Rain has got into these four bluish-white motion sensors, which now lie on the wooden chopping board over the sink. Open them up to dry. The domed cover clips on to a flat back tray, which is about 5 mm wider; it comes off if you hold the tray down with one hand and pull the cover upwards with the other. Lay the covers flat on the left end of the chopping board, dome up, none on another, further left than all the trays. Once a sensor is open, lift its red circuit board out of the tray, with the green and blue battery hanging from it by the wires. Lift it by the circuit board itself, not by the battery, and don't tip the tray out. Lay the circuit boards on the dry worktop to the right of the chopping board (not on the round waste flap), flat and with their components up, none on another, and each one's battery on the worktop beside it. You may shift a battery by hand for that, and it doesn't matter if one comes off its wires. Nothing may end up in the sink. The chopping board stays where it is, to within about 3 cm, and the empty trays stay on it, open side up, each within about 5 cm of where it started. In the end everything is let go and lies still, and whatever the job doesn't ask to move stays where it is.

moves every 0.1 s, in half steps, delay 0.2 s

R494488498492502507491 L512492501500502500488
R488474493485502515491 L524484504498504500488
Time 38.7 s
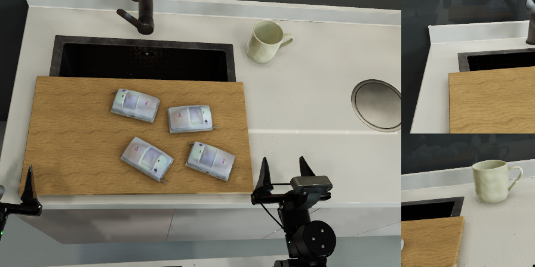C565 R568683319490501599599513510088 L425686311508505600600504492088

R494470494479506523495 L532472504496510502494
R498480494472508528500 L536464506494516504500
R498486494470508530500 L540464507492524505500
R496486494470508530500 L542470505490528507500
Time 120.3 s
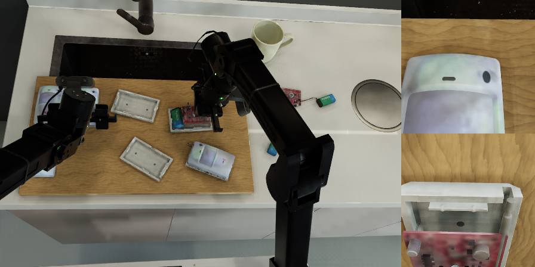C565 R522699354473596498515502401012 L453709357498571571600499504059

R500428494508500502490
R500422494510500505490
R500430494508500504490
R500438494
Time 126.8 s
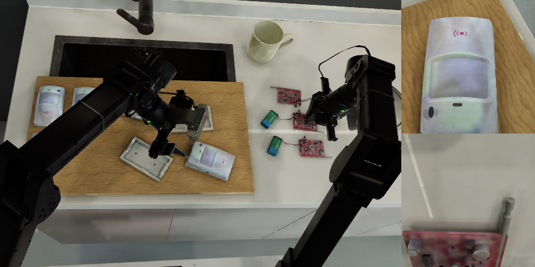C565 R598713358473596503497502400012 L518696331565572476465500406070

R506500496 L504494496
L504492496
L502494496
hold
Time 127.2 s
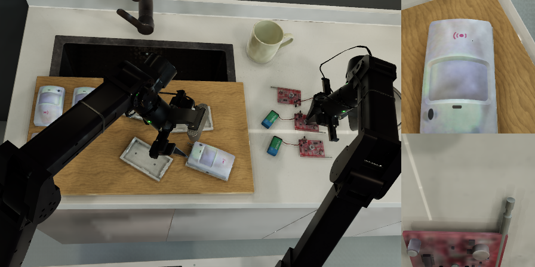C565 R599713358474597502497501400012 L518695330566571476465500406070

hold
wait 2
R498486500498500500540
R498472498498500500540
R481454487498500500540
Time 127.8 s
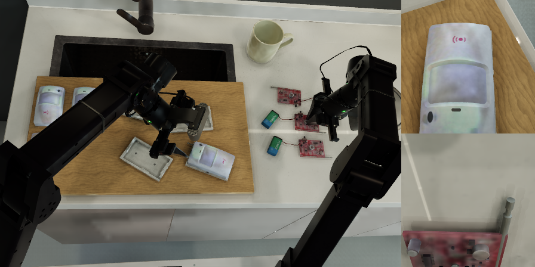C565 R599711358474597501497501400031 L518695330566571475465500406070

R461442478498500502538
R434428466500506500524
R416428459500514498510
R420444459500516498500
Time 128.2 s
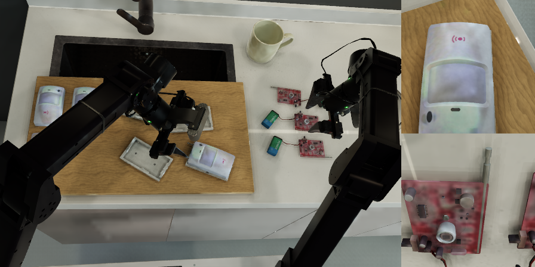C565 R591700353475597501496500400078 L518695330566571475465499406070

R432460466500516498500
R440468468498516498500
R463480482500512498500
R459490479500512498500
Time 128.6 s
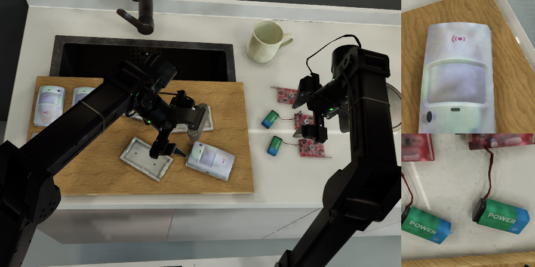C565 R579693347476597502489500401078 L518695330566571475465499406070

R448496471498514498500
R432492468500514498500
R457494481502510498500
R459498481502512498500
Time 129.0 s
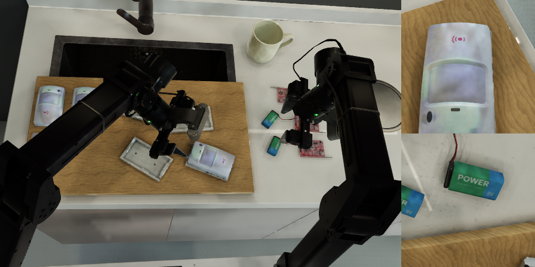C565 R567691341478597503483499402078 L518695330566571475465500406070

R447502475500514496500
R430498468500514498500
R457498481502512498500
R459500481502512498500
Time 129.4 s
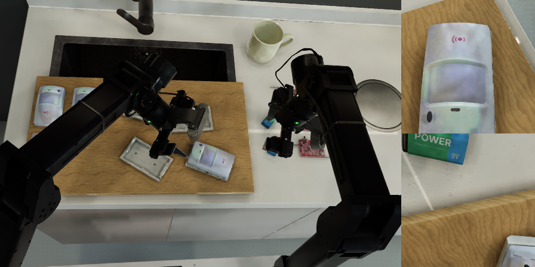C565 R558691336480598503478499403078 L518695330566571475465500406070

R447502475500514496500
R434500470500514498500
R445500475500514498500
R457500479502512498500
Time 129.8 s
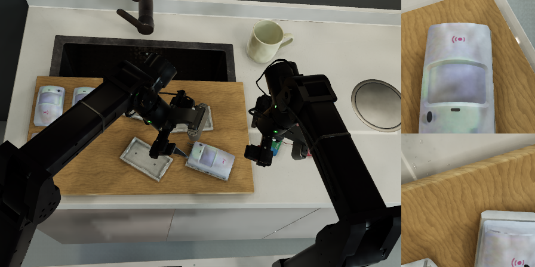C565 R548691331482598504472499404078 L518695330566571475465500406070

R465500482502510500500
R471498486502508500500
R482500493500506500500
R484500493
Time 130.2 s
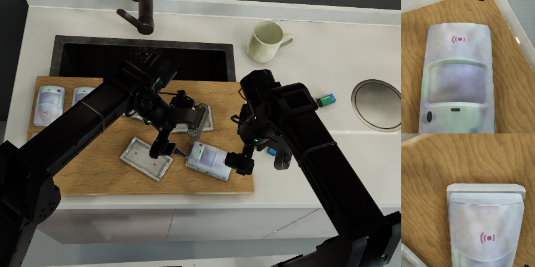C565 R541691327483598505467499406078 L518695330566571475465500406070

R484500493
R484500493
R486502493
R486502493
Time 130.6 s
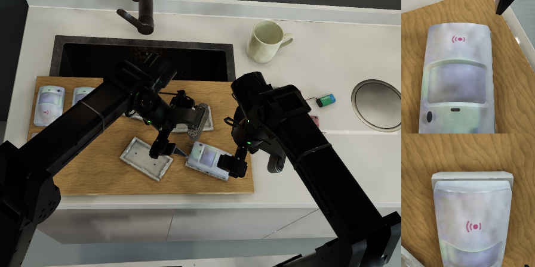C565 R538691325483598505467499406078 L518695330566571475465500406070

R484500493
R488498495
R494500498
hold
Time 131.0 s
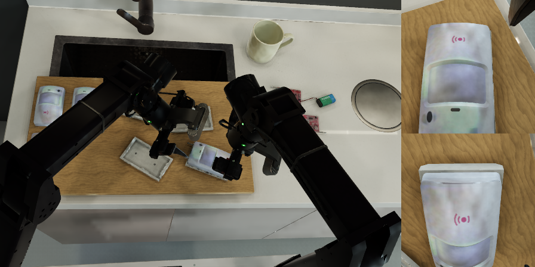C565 R536691324483598505466499406078 L518695330566571475465500406070

hold
hold
R508518497504502504500 L512512497500500500507
R516534495505502508500 L525522492500498500507
R512546499505500510500 L537532488
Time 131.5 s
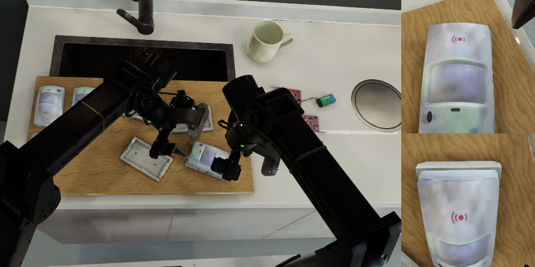C565 R537693323483598506465500406078 L519696330566571475466499406074

R504546502505496512500 L537532490
R500542504505496512500 L530530496
R498522506503498508500 L514526501
R496516506 L510526503
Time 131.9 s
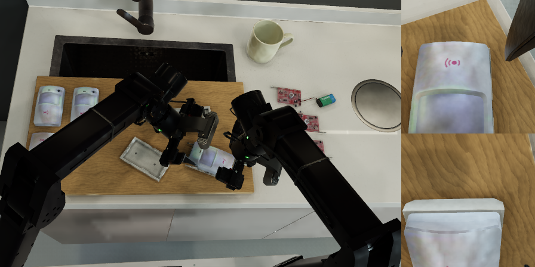C565 R539702323478597508465499406078 L526699327567570475465500406076

R496520504 L512526503
R496524500 L514528501
R496520502 L512526501
R496516502 L508522502
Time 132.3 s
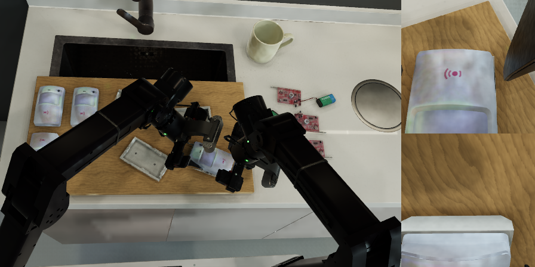C565 R539705323477597509465500406078 L528702326567570475465500406076

R496516502 L506522502
R496518500 L508522502
R496518502 L508522502
R498512502 L506520502
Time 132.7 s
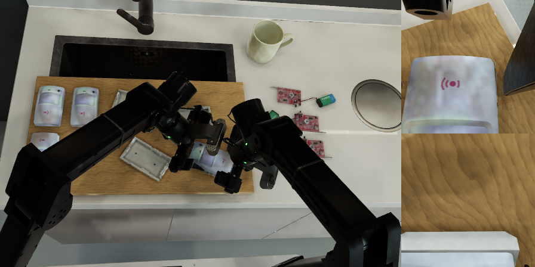C565 R539708323477597509465500406078 L530703325567570475466500406076

R498506500 L502516504
L500516506
L500514506
L498514506
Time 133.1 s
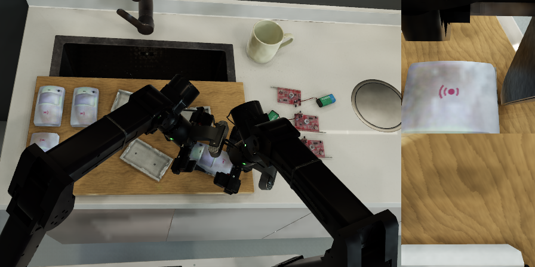C565 R539709323477597509465500406078 L531704325567570475466500406076

L500508504
L500504502
hold
hold
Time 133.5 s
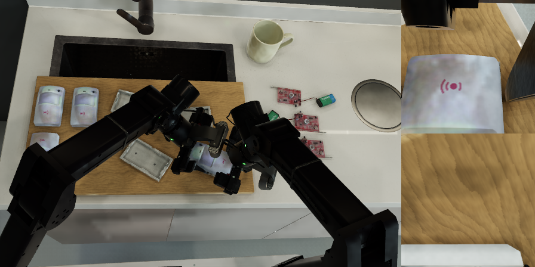C565 R538709323476597509466500406078 L530705326566571476466500406076

hold
hold
R500502500500500500471 L500502500500500500468
R500502500500500500471 L500500500500500500468
R500502502500500500484 L500500500500500500482
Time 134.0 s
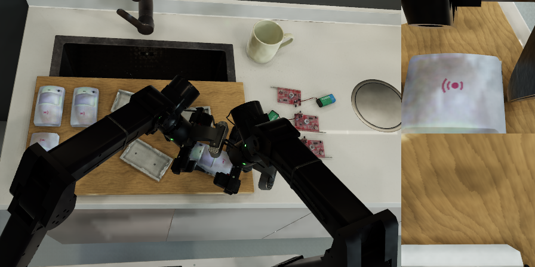C565 R538710323476597509466500406066 L530706326566571476466500406063

R498502500500500500485 L500500502500500500486
R498502500500500500486 L500500502500500500486
R500502500500500500486 L500500500500500500486
L500488500
L500476500
L486454505
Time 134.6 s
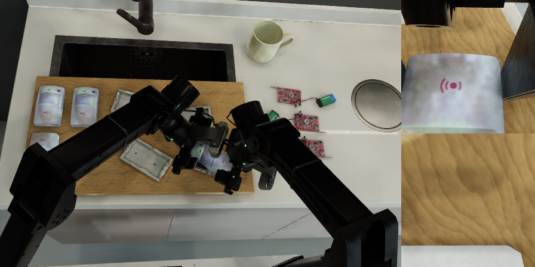C565 R538710324475596509466500406065 L530705326565572476466499406060

L475434508
R508502497 L459422513498502494490
R508502497 L443426514
R506502496 L443438510
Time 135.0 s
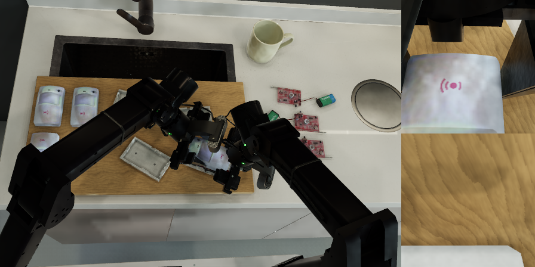C565 R537709324474596509466500406065 L526698328565572477467499406060

R506502498 L449444507
R506502498 L472462498498504496490
R504500498 L493476492498504496490
L503484488498504494490
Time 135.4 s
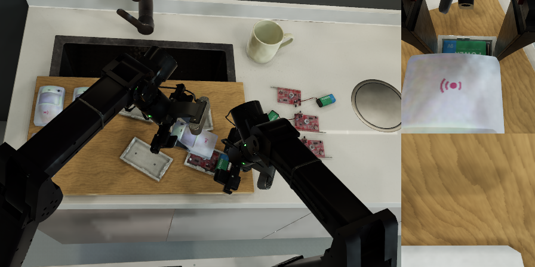C565 R538710324475596509466500406065 L516690332565573477468499405060

L503486490498502494490
L502486492
L504482494
L502488496
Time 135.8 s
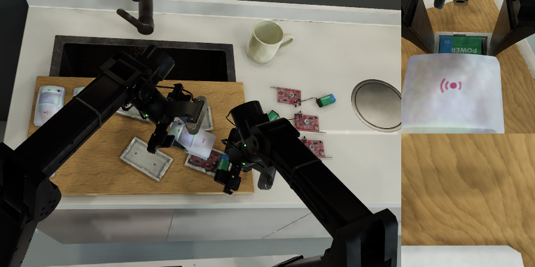C565 R538710324475597509466500406065 L516689331565572476467499406060

L500494496
L500496498
hold
hold
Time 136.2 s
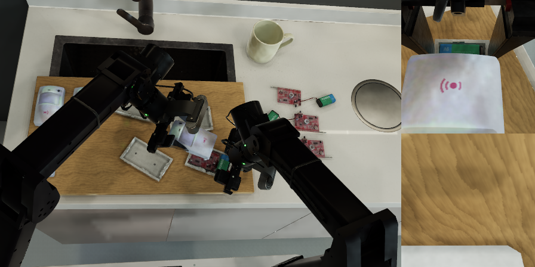C565 R538710323475597509466500406065 L517688331566571476467499406060

hold
R500500500500500500514 L482504499500494500490
R500500500500500500510 L464508496500486500490
R496500502500500502505 L458506501502472500490
R488496505503498508500 L463506508502464500490
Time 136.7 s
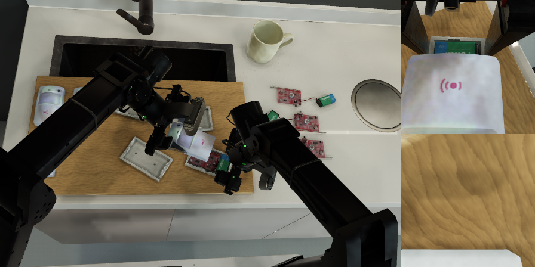C565 R540710323479597508465500406074 L512689329568571479472498404060

R488490505503498508500 L469508510504460500490
R490486503502500506500 L471510510502458502490
R494480504 L469508514502456502490
R496474502 L469508514502456502490
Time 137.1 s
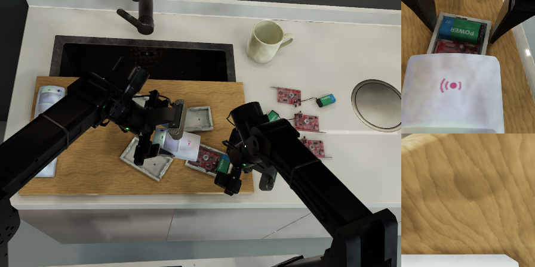C565 R539710323477597508466500406073 L507690328571570492491498400060

R494470502 L469508514502454502490
R492470501 L469508514502454502490
R486472503 L467508514504456502490
R480476503 L467508514504456502490
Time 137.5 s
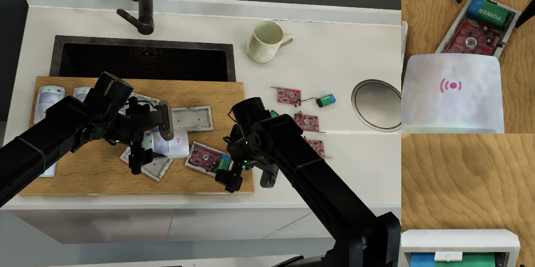C565 R539705324477597509466500406073 L500691327570571511517498402060

R476482506 L467508514502456500490
R475486508 L467508514502454500490
R475488508 L467508512502454502490
R475488508 L467506512502454502490
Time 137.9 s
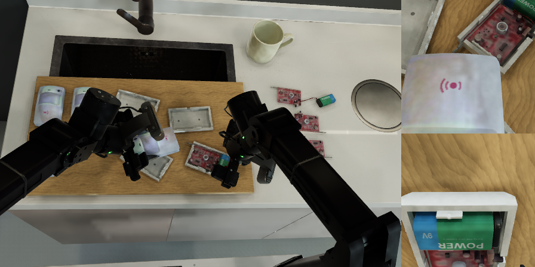C565 R535702325476597509466500406073 L494692327565571528541498409060

R477490509 L467506514504456500490
R479492509 L469506514504462500490
R484494507 L475504514504468500490
R492494503 L483500513504478502490
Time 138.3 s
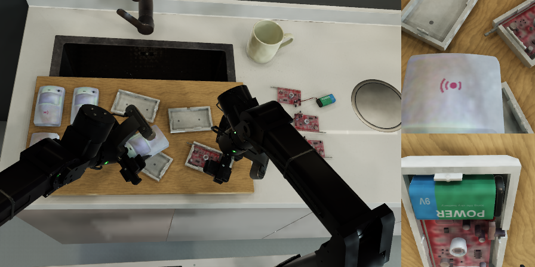C565 R530700327476597508466500406073 L489694327556571542562498421060

R494494502 L485500511502480502490
R492496503 L481502511502478502490
R490496503 L479506509502476502490
R490494503 L479506511504476502490
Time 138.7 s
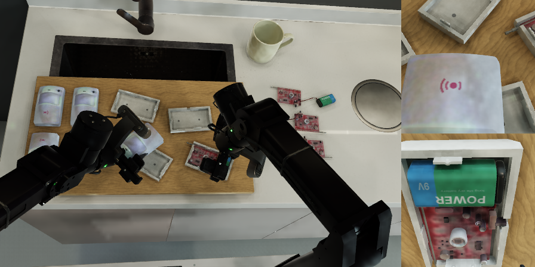C565 R529700327476597508466500406073 L486694327550572549571498429060

R492494503 L483502511504480500490
R496496502 L489498513504488500490
L493498512504492502490
L495500512504494502490
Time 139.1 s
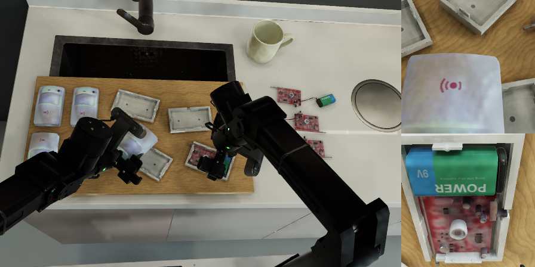C565 R528699328476597508466500406073 L484694327547572552576498435060

L495500512504494502490
R498498502 L495500512504494502490
L495500510
L498500506
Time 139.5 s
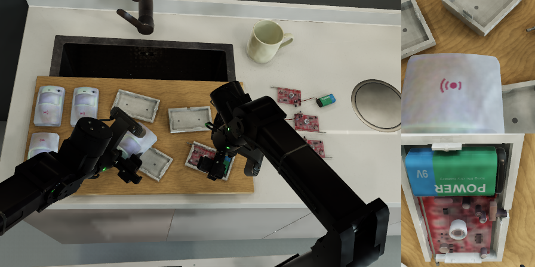C565 R528699328476597508466500406073 L484694327546571553577499436060

hold
hold
hold
hold
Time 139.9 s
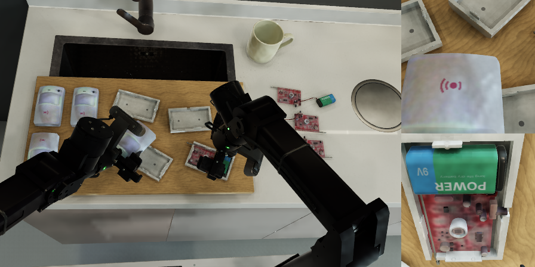C565 R528699328476597509466500406073 L484694328545571554577500437060

R500502500500500500460 L486502499500484500490
R500504500500500500460 L472506498500468500490
R502510498500500500465 L462508496500458500490
R504514498500500500484 L460508495500456498490
R504514498500500500494 L458508497500454498490
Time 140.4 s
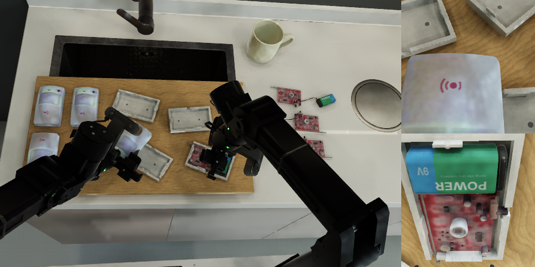C565 R528700328476597509466500406030 L480695328536571561586500449060

R504512500 L458508497500454500490
R504512500 L456510495498454500490
R504514500 L454512493498454502490
R502514500 L446514491498454502490
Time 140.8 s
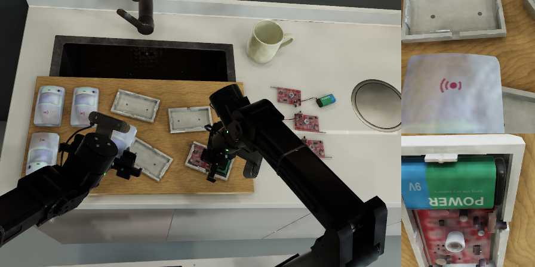C565 R528702327476597508466499406024 L474696328518570569597499475060

R502512500 L438516490498454502490
R502512500 L431522488498468502490
R502510500 L431522488498484504490
R502508502 L440520492500492504490
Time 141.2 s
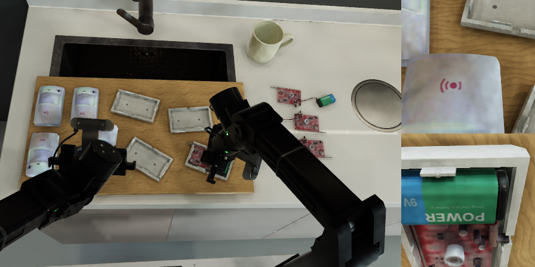C565 R528705327476597508465499406024 L464698326501571571600498500060

R502506502 L468512496
R502508500 L482518495
R502510498 L488526495
R500510500 L488528495
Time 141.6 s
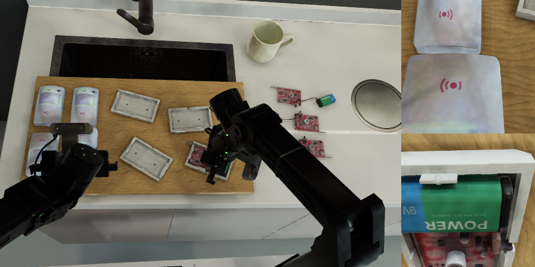C565 R528706327476597509465500406024 L456702325497570571600499505060

R500508500 L490522497
R502506500 L492518498
R502506500 L494518498
R502506500 L496520498
